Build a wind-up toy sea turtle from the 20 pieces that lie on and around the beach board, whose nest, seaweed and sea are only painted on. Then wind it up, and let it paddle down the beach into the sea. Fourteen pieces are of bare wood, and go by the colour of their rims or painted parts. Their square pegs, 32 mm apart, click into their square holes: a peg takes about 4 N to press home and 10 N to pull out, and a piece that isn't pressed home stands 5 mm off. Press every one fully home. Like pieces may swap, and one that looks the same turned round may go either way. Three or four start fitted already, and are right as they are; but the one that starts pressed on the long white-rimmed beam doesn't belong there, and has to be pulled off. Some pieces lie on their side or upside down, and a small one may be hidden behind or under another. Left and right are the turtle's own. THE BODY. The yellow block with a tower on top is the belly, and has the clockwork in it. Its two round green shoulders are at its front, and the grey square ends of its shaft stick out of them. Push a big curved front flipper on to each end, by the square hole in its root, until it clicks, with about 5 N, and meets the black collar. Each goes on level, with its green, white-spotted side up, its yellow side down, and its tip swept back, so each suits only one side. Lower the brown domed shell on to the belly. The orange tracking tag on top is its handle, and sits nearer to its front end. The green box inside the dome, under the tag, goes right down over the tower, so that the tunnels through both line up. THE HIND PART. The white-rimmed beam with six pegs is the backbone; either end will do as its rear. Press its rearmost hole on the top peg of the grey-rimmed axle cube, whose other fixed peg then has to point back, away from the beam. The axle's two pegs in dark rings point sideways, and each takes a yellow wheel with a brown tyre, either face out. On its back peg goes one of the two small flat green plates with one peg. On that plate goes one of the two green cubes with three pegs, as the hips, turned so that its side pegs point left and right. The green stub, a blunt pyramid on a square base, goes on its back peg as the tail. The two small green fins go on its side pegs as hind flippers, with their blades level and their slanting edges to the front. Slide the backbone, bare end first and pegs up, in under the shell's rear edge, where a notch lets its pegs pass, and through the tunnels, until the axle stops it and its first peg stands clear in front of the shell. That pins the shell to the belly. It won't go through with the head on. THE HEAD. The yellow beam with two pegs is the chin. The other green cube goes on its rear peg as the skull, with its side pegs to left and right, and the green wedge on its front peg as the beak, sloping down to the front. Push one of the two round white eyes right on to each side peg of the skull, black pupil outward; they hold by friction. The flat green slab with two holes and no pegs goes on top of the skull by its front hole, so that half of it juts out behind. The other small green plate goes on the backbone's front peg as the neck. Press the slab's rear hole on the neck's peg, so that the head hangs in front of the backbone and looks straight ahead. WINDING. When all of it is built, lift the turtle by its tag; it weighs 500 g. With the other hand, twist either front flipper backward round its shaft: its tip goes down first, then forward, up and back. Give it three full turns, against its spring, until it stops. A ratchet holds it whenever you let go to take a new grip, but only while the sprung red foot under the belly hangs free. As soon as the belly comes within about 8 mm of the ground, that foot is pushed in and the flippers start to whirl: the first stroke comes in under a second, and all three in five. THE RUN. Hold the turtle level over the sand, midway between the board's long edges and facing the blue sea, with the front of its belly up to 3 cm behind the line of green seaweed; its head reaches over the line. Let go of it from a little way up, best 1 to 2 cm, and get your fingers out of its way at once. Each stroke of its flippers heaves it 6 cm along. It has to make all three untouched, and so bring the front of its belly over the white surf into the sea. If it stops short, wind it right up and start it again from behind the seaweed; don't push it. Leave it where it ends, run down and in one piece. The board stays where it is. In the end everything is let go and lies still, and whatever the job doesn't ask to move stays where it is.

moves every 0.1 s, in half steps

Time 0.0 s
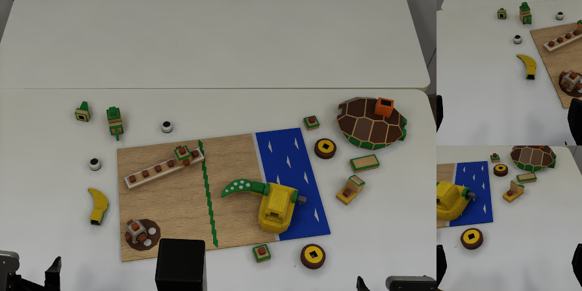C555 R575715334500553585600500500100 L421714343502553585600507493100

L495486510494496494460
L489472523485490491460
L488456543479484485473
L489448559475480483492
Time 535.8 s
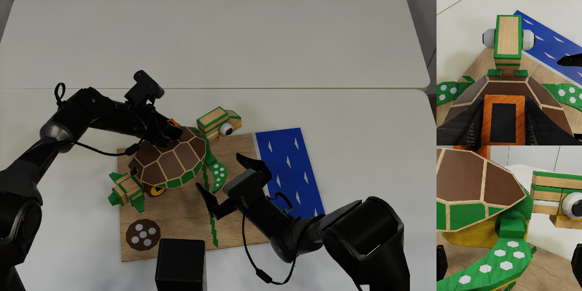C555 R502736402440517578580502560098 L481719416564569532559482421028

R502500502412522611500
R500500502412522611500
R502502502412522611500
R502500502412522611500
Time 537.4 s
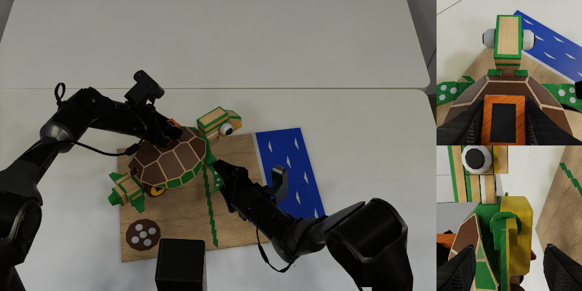C555 R502736401440519578511598484044 L481719416564569532559482421028

R498494502502500500460
R498492502502500498465
R498492504502500498481
R500496504502500498495
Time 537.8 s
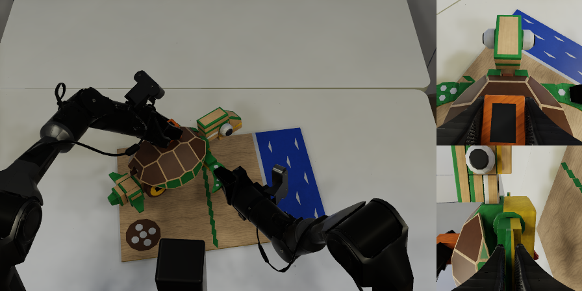C555 R502735401440519578510598484005 L481719416564569532559482421028

R500496502502500498495
R498496502502500498495
R498496502530492460495
R498496502558486425495
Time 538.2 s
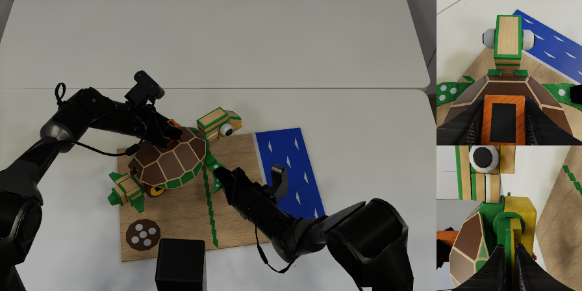C555 R502735401440519578520598492005 L481719416564569532559482421028

R498496502580480397495
R498496502588478385495
R498498502589476381495
R498498502589476381495
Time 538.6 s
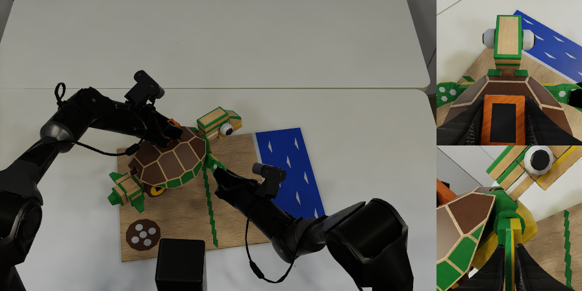C555 R502735401441518579568563537005 L481719416564569532559482421028

R498498502589476381495
R498496502591476381495
R498498502591476381495
R498496502591476381495
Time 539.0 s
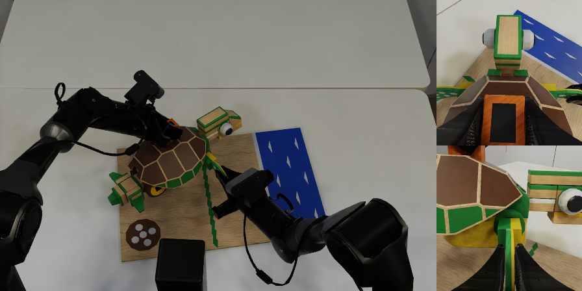C555 R503736401441518579578487561005 L481719416564569532559482421028

R498496500590476383495
R496498500590476383495
R496498500592476383495
R496498500592476383495
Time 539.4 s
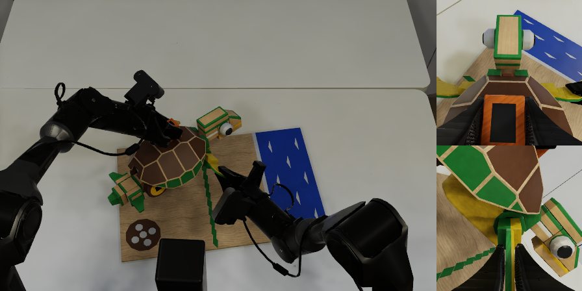C555 R503736401441518579538420547005 L481719416564569532559482421028

R496498500592476383495
R496498500590476383495
R496498500562484418495
R496498500534490456495
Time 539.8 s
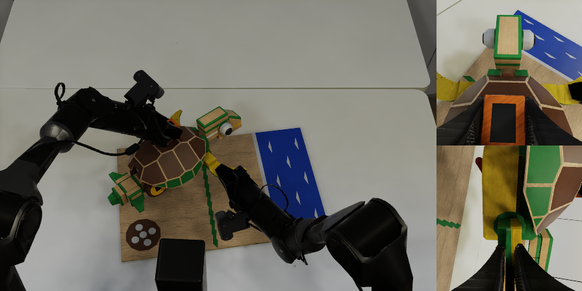C555 R503736401441518579483402509005 L481719416564569532559482421028

R496500500513496483540
R496500500506498492540
R496498500504498496540
R498498500502498498540
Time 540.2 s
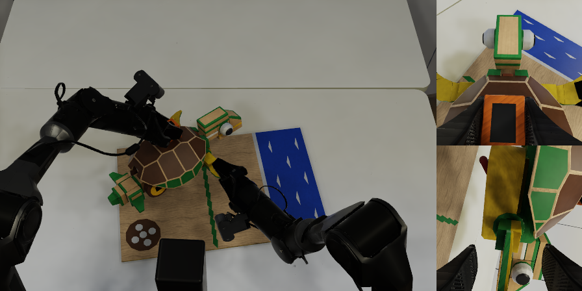C555 R503736401441518579478403506057 L481719416564569532559482421028

R498498500500500498540
R498498500500500498534
R498500502500500500517
R500498502500500500505
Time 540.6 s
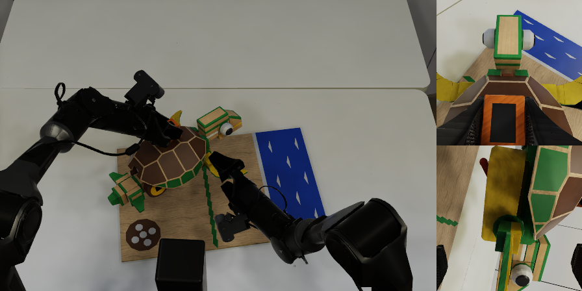C555 R502736401440518578478403505098 L481719416564569532559482421028

hold
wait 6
R500500502472508536500
R500500502444514573500
R500498502423520600500
